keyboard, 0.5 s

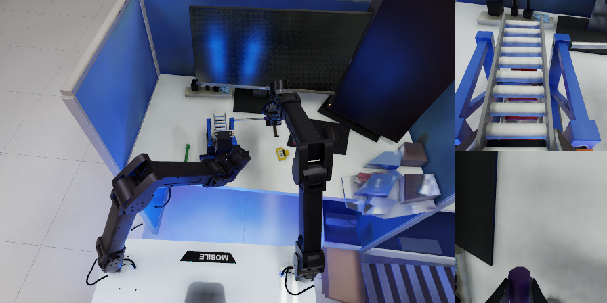R 187 819 715, -5 86 50, 8 50 -86, 14. L 3 819 580, -9 40 91, 100 0 10, 47. Camera 946, 2 83 56, 100 -3 0

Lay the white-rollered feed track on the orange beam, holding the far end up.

R> a11 s1 x14 L> x14
